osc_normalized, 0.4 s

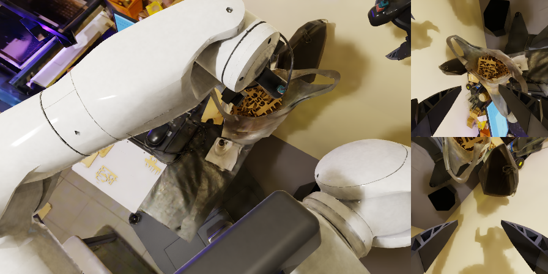R 183 -532 442, 7 -30 -95, 90 -39 19, 89. L 279 -248 411, 10 -50 -86, -18 84 -51, 87. Camera 113 7 848, 26 -19 -95, -59 -81 0

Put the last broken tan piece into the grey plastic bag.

[0.000, 0.000, 0.000, 0.000, 0.000, 0.000, -1.00, 0.000, 0.081, 0.086, -0.085, -0.014, 0.003, -0.96]
